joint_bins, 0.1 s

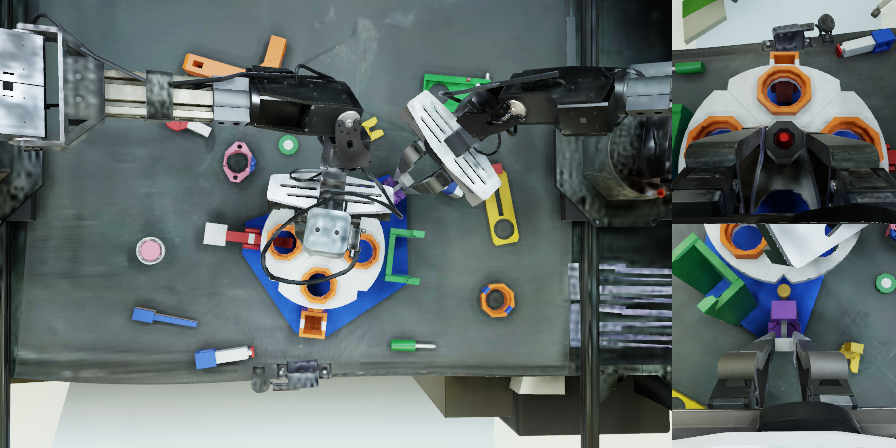R joints -8 -8 49 41 33 103, -40 -138 77, -31 39 -87, 78 62 0, 16. L joints 2 38 -17 -45 80 110, -125 -26 94, -70 8 -71, 11 99 0, 26. Camera -122 0 852, 3 -6 -100, 0 -100 6

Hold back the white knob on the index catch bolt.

128 128 128 128 128 128 0 128 128 128 128 127 128 0
